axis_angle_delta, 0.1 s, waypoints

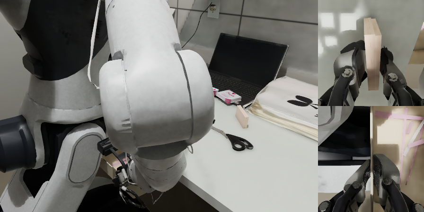R -12 -160 -62, 2 74 -67, 100 0 3, 3. L 164 -77 44, 1 -11 -99, -100 -2 -1, 16. Camera -298 -645 492, 60 64 -48, 73 -68 0

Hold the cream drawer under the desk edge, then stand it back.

right position: 0.0 0.0 0.0; gripper: 0.0
left position: 0.7 1.3 -0.1; rotation: 0.12 0.31 0.94 1.1; gripper: 0.9
